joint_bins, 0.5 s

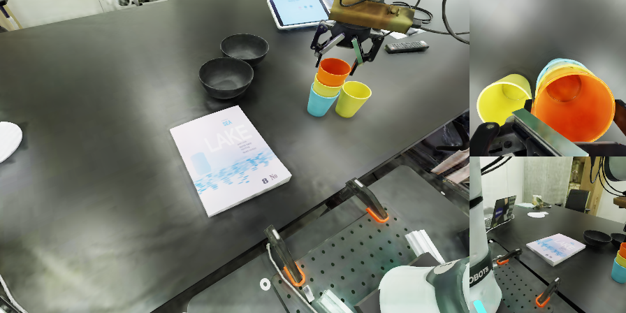R joints -13 13 -11 -133 3 147 22, 477 -210 145, 0 0 -100, 75 66 0, 83. Camera 139 273 483, 50 -30 -81, -47 -88 3

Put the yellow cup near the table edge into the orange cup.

129 122 127 129 126 122 130 255
